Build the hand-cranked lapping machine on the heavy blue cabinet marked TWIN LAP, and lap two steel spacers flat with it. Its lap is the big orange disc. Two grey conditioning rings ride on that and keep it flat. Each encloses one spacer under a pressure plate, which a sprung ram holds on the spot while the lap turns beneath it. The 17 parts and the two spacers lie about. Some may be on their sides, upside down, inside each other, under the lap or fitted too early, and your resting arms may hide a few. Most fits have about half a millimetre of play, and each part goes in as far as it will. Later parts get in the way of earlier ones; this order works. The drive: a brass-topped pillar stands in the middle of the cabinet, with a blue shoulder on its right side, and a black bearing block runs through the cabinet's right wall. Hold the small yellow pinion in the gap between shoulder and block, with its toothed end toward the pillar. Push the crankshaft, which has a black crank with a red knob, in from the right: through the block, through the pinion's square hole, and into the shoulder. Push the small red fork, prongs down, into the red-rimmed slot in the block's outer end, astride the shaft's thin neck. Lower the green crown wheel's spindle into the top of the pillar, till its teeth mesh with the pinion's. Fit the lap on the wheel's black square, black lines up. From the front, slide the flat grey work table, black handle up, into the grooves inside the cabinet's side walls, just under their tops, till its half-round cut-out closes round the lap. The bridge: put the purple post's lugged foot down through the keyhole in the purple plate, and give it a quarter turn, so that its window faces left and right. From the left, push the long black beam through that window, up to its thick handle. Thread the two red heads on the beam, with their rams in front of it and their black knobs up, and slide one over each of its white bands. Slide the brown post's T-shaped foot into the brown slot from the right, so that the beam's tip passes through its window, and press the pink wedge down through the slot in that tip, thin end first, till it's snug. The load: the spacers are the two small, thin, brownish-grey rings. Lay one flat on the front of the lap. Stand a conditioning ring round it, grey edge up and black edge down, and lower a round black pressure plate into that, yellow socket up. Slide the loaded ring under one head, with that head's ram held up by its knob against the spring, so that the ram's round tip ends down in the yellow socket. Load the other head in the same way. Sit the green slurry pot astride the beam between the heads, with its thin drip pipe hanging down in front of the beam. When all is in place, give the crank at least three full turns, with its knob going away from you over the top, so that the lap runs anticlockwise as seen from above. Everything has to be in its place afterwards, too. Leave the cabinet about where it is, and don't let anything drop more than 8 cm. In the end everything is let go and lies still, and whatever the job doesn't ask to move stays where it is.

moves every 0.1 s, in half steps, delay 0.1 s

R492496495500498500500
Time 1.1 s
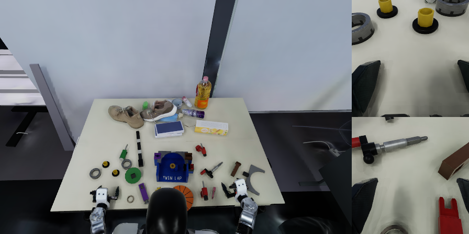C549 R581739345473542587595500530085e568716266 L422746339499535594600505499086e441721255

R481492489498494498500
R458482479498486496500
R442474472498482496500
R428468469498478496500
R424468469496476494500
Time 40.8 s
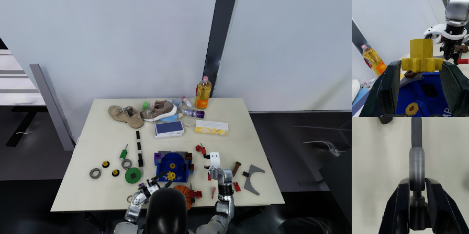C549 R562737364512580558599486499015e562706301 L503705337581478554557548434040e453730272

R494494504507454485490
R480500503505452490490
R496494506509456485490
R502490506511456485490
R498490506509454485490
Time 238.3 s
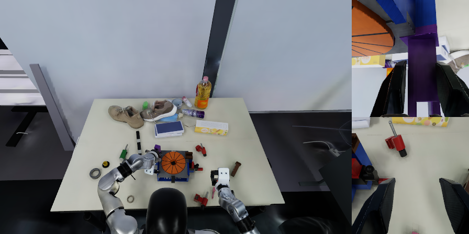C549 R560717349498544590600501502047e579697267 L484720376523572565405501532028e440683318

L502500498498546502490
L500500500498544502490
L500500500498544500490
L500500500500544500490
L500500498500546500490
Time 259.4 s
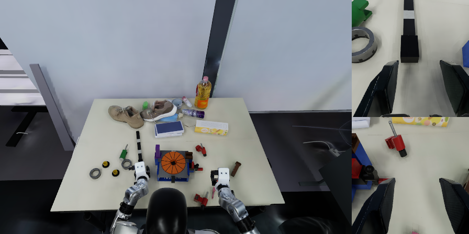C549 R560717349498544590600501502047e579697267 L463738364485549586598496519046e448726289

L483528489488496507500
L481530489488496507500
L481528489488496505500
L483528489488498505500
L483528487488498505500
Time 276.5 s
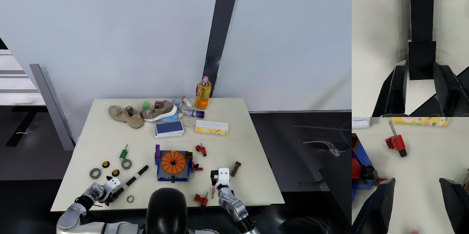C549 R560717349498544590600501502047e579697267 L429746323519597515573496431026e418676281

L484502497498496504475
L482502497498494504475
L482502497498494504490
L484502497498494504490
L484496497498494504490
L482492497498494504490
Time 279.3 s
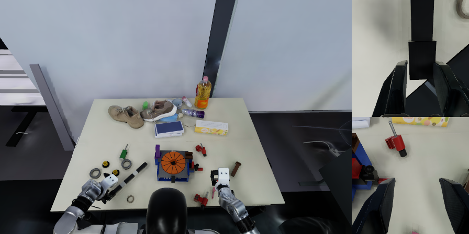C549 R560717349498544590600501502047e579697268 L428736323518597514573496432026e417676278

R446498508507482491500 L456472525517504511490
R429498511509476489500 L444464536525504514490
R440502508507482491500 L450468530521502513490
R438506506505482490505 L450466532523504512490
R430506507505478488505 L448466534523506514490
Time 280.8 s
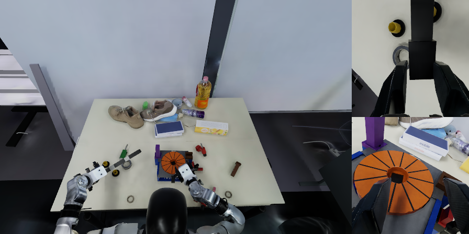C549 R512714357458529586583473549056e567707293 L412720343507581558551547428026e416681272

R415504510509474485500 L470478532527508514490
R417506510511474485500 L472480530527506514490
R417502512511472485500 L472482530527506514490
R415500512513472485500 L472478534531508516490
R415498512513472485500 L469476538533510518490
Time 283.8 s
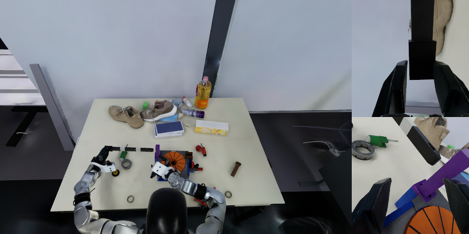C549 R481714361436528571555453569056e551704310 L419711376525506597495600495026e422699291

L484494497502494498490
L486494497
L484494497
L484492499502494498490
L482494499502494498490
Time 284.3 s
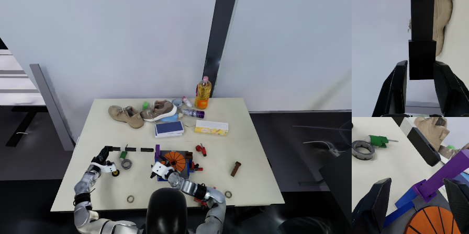C549 R481714361436528571555453569056e551704310 L419711376525507597495600494026e422699291

L484494499502494498490
L484492499502494498490
L484492499504494498490
L484492497504496498490
L484492497504496498490
L482494497
L484494499502494498490
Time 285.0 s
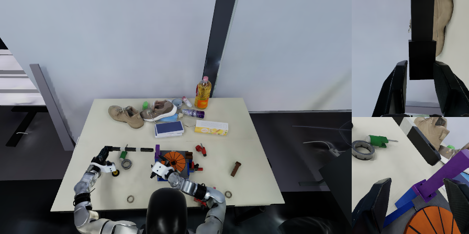C549 R481714361436528571555453569056e551704310 L419711376525506597496600495026e422699291

L484494499502494498490
L484494499
L484496499
L484496499
L484492499
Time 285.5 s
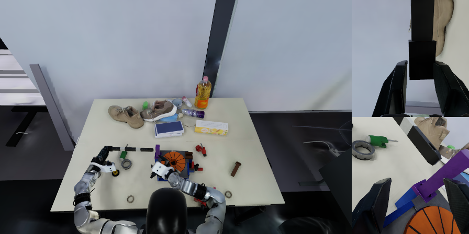C549 R481714361436528571555453569056e551704310 L419711376525506597496600495026e422699291

L488486499
L490476497504496500490
L492466497508496501490
L490462497508496501490
L492464497508496499490
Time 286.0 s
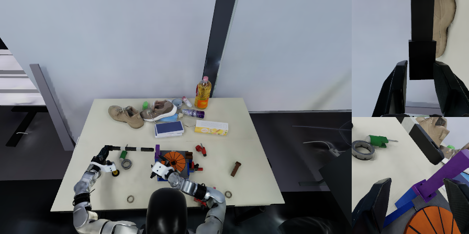C549 R481714361436528571555453569056e551704310 L419709376525505597495600496026e421699290

L492472497506494498490
L492480499504494498490
L488484499504494498490
L484486499504494498490
L482488499504494498490
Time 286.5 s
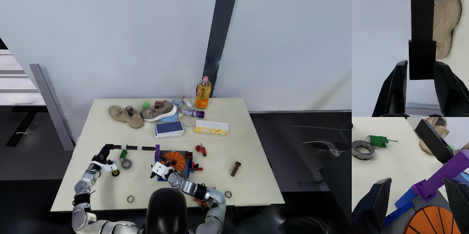C549 R481714361436528571555453569056e551704310 L421706376526503597494600498026e421698288

L482490499504494500490
L482490499502494500490
L482490499502494500490
L482492499502494498490
L484492499504494498490
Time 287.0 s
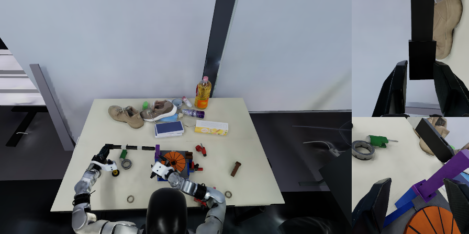C549 R481714361436528571555453569056e551704310 L421706376526503597494600498026e421698288

L484492497502494498490
L484490499504494498490
L484492499
L482490499502494498490
L482490499
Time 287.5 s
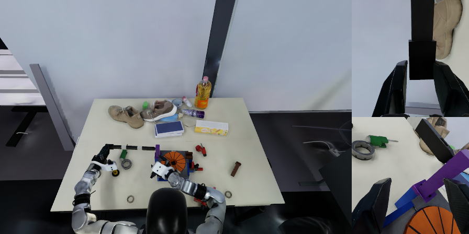C549 R481714361436528571555453569056e551704310 L421706376526503597494600498026e421698288

L482488497504494498490
L482486497504494498490
L484486497504496498490
L486488499504496498490
L490490499504494498490
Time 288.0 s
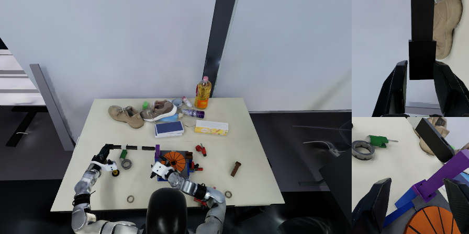C549 R481714361436528571555453569056e551704310 L421706376526503597494600498026e420698288

L492490499504494498490
L498490498504494498490
L498490498502494498490
L498490498502494498490
L500490500502494498490
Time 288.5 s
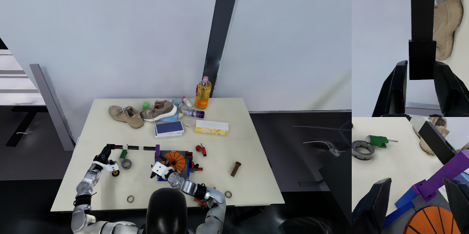C549 R481714361436528571555453569056e551704310 L424705376526503597494600499026e420698287

L500492500502494498490
L502494502502494498490
L494494500502494498490
L494496500502494498490
L494496498502494498490
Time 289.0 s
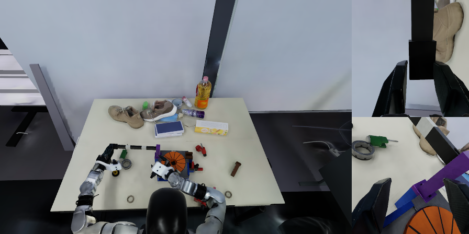C549 R481714361436528571555453569056e551704310 L427705376525503597494600499026e420699286

L496496498
L494496498
L488494499
L484494499
L482494499
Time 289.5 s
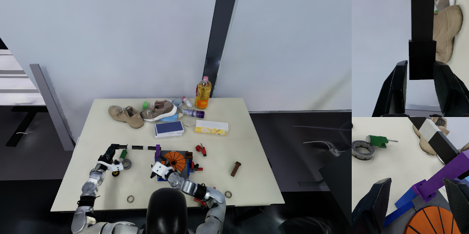C549 R481714361436528571555453569056e551704310 L429705376525503597494600499026e420700286

L482494499
L484494499
L484494499
L484494501
L486494501
L486494501
L486494501
L486494501
L486494501
L486494501
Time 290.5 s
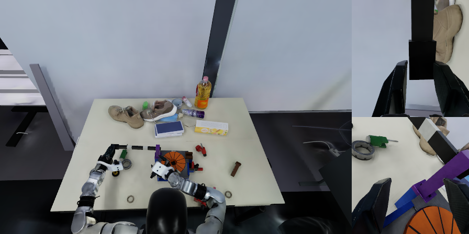C549 R481714361436528571555453569056e551704310 L429705375525503597494600499026e420700285

L486494501
L488496501
L488496501
L490496501
L490494501
L490494501
L488496501
L488496503
L488494503
L490494503
L490494503
R510496499500504502500 L494494502502498500508
R520492499498508504500 L496494502
R544486493495514508500 L506494502
R563486489489520509500 L514496503
R575484485489522511500 L524498502
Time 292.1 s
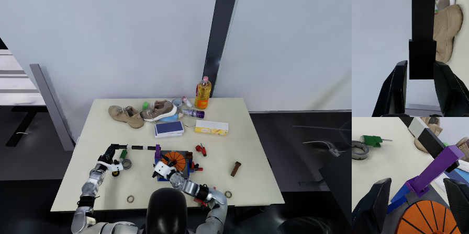C549 R487712361440527575561455565056e553704308 L429705376524502597495600499026e420700285

R577482484489524513500 L534500502
R573486487489522513500 L536502499
R573492487489522513500 L540504499
R577494486489524513500 L544504501
R573498487489522511500 L546506501
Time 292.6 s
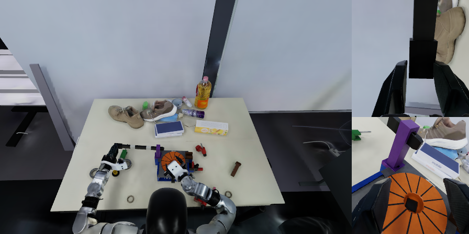C549 R503708358452528583575465556056e562705301 L433704376522502598496600499027e421702285

R573498485489522513500 L548504501
R577502484489524513500 L546502501
R573504487489524513500 L546502501
R573500487491524513500 L546502501
R577502486489524513500 L548502501
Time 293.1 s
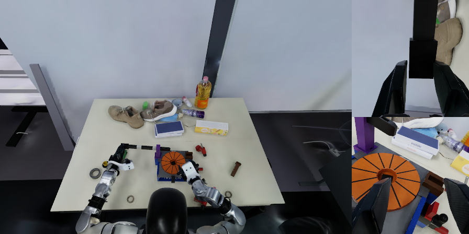C549 R520708356465531589587476543056e569705292 L442705376522502597497600499027e423705286

R575504487489522513500 L546502499
R573506487489522515500 L546500499
R577508486489524515500 L548500501
R573508487489524513500 L546498501
R576510491491524513500e509500455 L546500499
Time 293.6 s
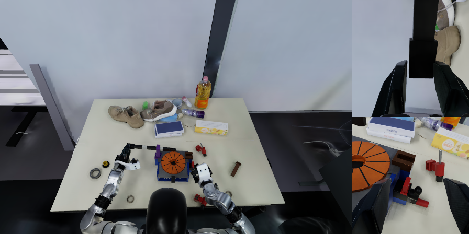C549 R537710353479535591595486527056e575704281 L448705377520503598497600498027e425707289

R576516491491524513500e505504458 L552500496502508504500
R573520489491522511500 L556498496502510504500
R550512492492516507500 L554498494502514504500
R540512493494512506500 L556498492502516504500
R536516493492510507500 L554498492502518504500
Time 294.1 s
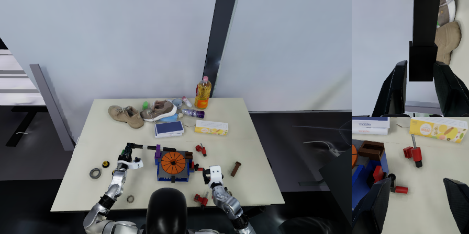C549 R551712351490539592599495513056e576704273 L449706378515503599497600498027e427709290

R538520493492510505500 L554498494502518504500
R532516494494510504500 L552498494502518504500
R526516494494508502500 L552498492502518502500
R522514494496506502500 L552498492502518502500
R520514495494506502500 L552498492502518502500
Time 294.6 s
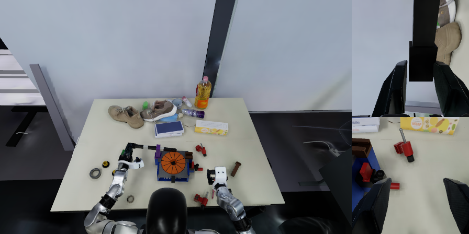C549 R556714350494541591600499507056e576704270 L450706378514503599496600498027e427709291

R522514494494506502500 L550498492502518504500
R520516495494506502500 L550496492502518504500
R520516495494506500500 L550496492502520504500
R514512495496504500500 L550496492502518504500
R510510495 L550496492502518504500
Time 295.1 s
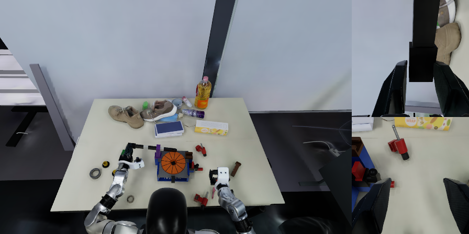C549 R559715350496542591600501504056e576704269 L450706378514503599497600498027e427710291

R506510496 L548496493502518504500
R506510496 L548496493502518502500
R506510496 L546498493502518502500
R506510496 L544498493502518502500
R504510496 L544496493502516502500
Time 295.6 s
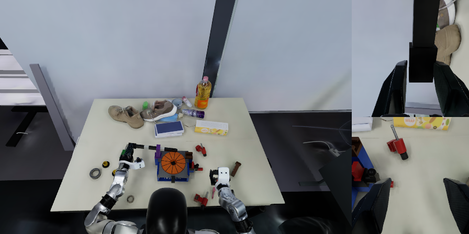C549 R560715350497542591600501503056e576704269 L451706378515503599496600498027e427710291

R504510496 L538498493502514502500
R504508498 L520496497502506502500
R504506498 L518496497502506502500
R504506498 L518496497502506502500
R502506498 L518496497502506502500
R502506498 L518496497502506502500
R502508498 L516496497502506502500
R502508498 L516496497502506502500
R502506498 L516496497502506504500
R502506498 L516496497502506504500
R502506498 L516496497502506504500
R502506496 L516496497
R502506498 L516496497
R502506498 L514498497
R502506498 L514498499
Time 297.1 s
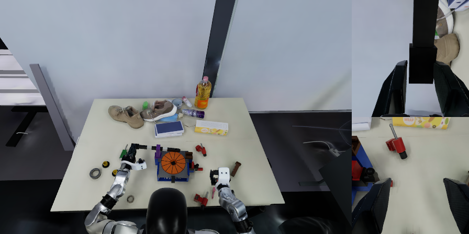C549 R560716349497543590600501503056e576704268 L455706377521503598496600498027e427710291

R502506498 L512498499
R502506498 L510498499
R502506498 L508498497
R502506498 L508498499
R500504498 L508498499
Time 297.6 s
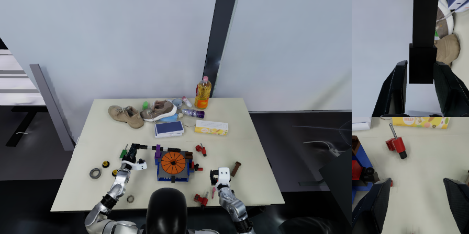C549 R560716349497543590600501503056e576704268 L456706377522503598495600499027e427710291

L508498499
L508498499
L508498499
L508498499
L508498499
L506498500
L506498498
L506498498
L506498500
L506498500
L506498500
L506498498
L506498498
L502498500502500498490
L498496500
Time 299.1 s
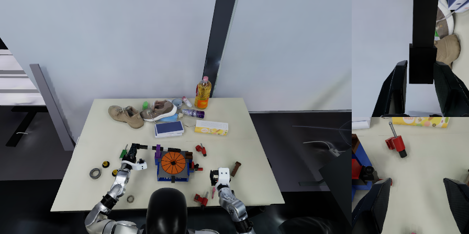C549 R560716349497543590600501503056e576704268 L456705377522503597494600499026e427710291

L494496500502498498514
L490494501502498500511
L484494503500494500522
L474498506498492498515
L476500504498492498509
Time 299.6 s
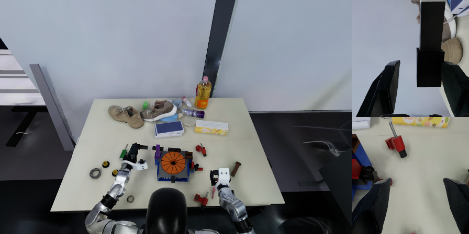C549 R560716349497543590600501503056e576704268 L458704377525501597494600501043e428710292

L478502504498492498500
L466508506498498498500
L452510507498506496500
L439516510496512494500
L431518511495516492500
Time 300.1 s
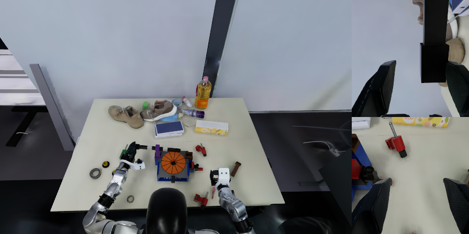C549 R560716349497543590600501503056e576704268 L455704378529500596494600502052e426707291

L433516511495516492500
L436514509495514490500
L454508505495506492500
L466508502496498494500
L478506502496494496460
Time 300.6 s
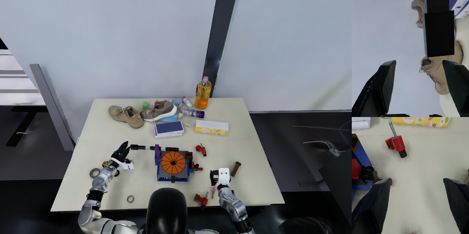C549 R560716349497543590600501503056e576704268 L446706379542500591498600501052e423702292

L478504504498492498460
L476504504498492498472
L476504504498492498491
L476504504496492498500
L478504504498492498500
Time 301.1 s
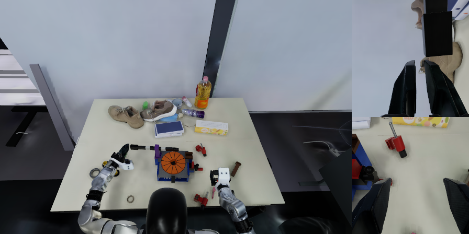C549 R560716349497543590600501503056e576704268 L446706379543500590499600501010e423702292

L478504506498492498500
L478504506498490498500
L478506504496490498500
L478506504496492498500
L486506503496492498500
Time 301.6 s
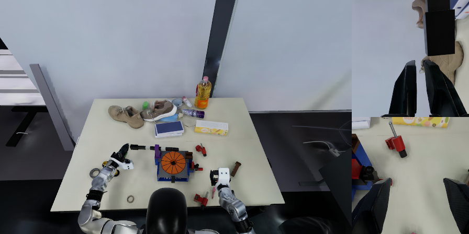C549 R560716349497543590600501503056e576704268 L446706379542499591499600502010e423702292

L490506503496492498500
L500504504498492498500
L508506501496492498500
L516506499496494498500
L520506499496496500500
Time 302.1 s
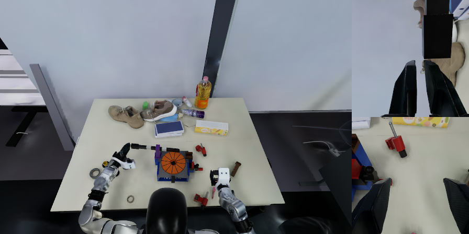C549 R560716349497543590600501503056e576704268 L448705379540498591499600502009e424703292

L528508496
L538510493
L550510492494504498500
L561512490496510496500
L573512487496514496500
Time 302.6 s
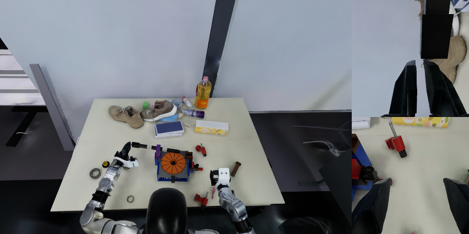C549 R560716349497543590600501503056e576704268 L449704381531499595498600501009e425705292

L585510484496518498500
L595510481496522498500
L603512479496526498500
L554510492496506500500
L520508503496492500500
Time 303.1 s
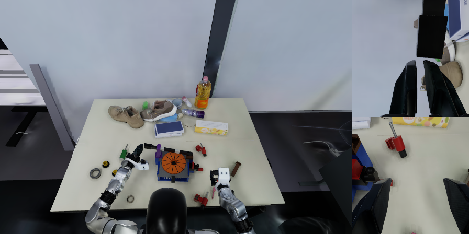C549 R560716349497543590600501503056e576704268 L465704378543499590500600501009e428708294

L516510503496494500500
L514510503
L512510501
L514510499
L514510497
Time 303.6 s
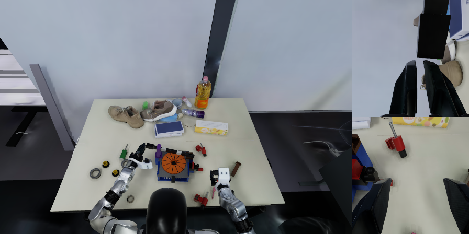C549 R560716349497543590600501503056e576704268 L468705379538499593499600501009e430710296

L512508497
L508508493
L502508494
L482508499
L476510500
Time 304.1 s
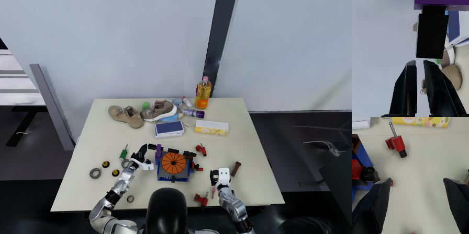C549 R560716349497543590600501503056e576704268 L470705378541499591498600501009e430710296

L476510502496494498539
L476512504494492498539
L478512506494492498525
L478512506494492498506
L480512503494492498500
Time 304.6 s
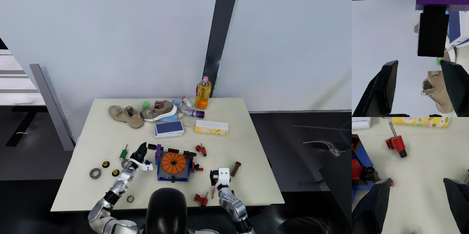C549 R560716349497543590600501503056e576704268 L470704377543499590499600502047e429710295

L480512503496492498500
L480512503496492498500
L482510505496494498500
L482510505496494498500
L496512504496494498500
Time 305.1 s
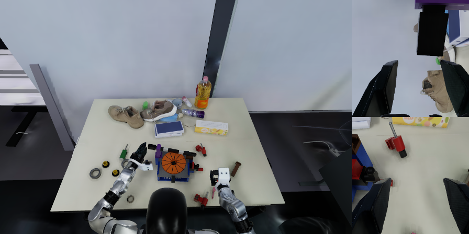C549 R560716349497543590600501503056e576704268 L470705377542499591499600502047e430710295

L504512504496492498500
L508512503494492500500
L508510501496494502500
L506510504496494500500
L506510504496494500500
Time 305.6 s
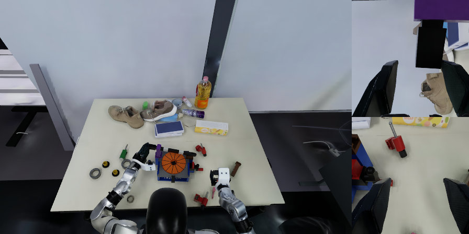C549 R560716349497543590600501503056e576704268 L473705377542499591499600501047e431711296

L504510504496494500500
L502510502496494500500
L496510502496494500500
L492510505496494500500
L488508505498494500500
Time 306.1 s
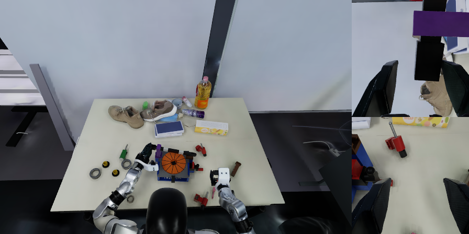C549 R560716349497543590600501503056e576704268 L477705377542500591499600501047e433712297

L488508505498494500500
L488508505496494500460
L488510505496494500460
L486504505498494498467
L486498505502494498475
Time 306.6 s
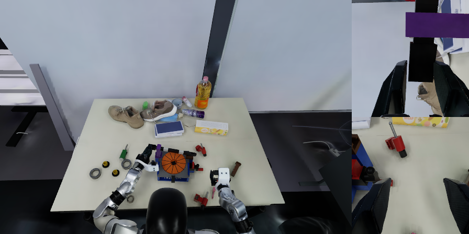C549 R560716349497543590600501503056e576704268 L477707377542502591498600498027e433712298

L486498505502494498475
L486498505502494498475
L486498505502494498490
L486498505502494498490
L488500505
L488500505
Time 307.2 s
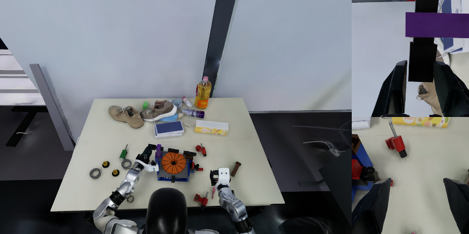C549 R560716349497543590600501503056e576704268 L477707377542502591499600499027e433712297

L488504505
L486504503
L486504503
L488504505
L488504505
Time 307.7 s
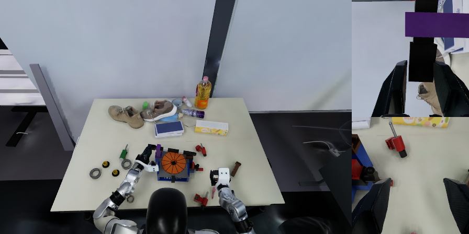C549 R560716349497543590600501503056e576704268 L476707377541500591500600500027e433712297

L488504505
L488502503
L490504503
L490504505
L488504505
L488504503
L490504503
L490502503
L490502503
L490504503
L490502503
L490502503
L490504503498494502490
L490502503498492502490
L490502501498486504490
L490502499498482506490
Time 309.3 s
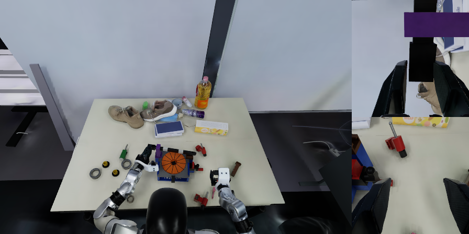C549 R560716349497543590600501503056e576704268 L476707377540501592499600500027e433713297

L492500499497480508490
L492500499497480508490
L492500499498482506490
L492500499498486506490
L492500501498490504490
